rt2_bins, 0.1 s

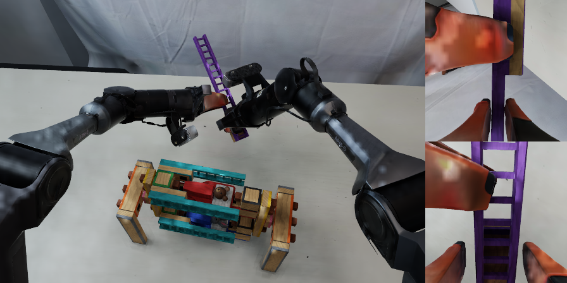R 450 -42 155, 29 42 -86, 57 -80 -20, 44. L 483 -4 181, 35 -88 -32, 30 43 -85, 10. Camera -7 -9 758, 55 3 -83, 5 -100 0

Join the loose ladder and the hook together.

0 126 111 127 133 138 111 138 127 127 128 128 128 128 255
